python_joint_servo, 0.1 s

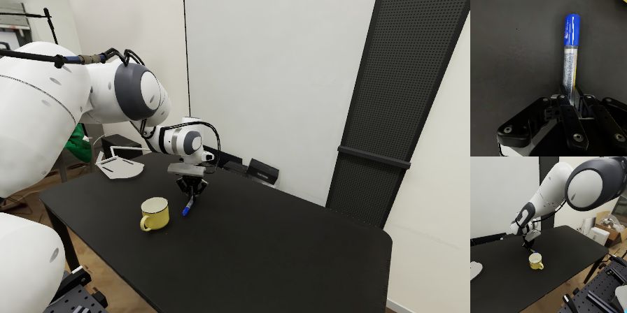R joints 29 58 -8 -78 9 128 -5, 631 268 15, -14 -6 -99, -40 92 0, 16. Camera 38 -313 603, 77 48 -43, 54 -84 3
arm.servo_j([0.509, 1.011, -0.137, -1.370, 0.158, 2.237, -0.092])
arm.gripper.move(0.016)

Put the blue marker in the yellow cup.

arm.servo_j([0.513, 0.986, -0.141, -1.386, 0.154, 2.226, -0.091])
arm.gripper.move(0.000)
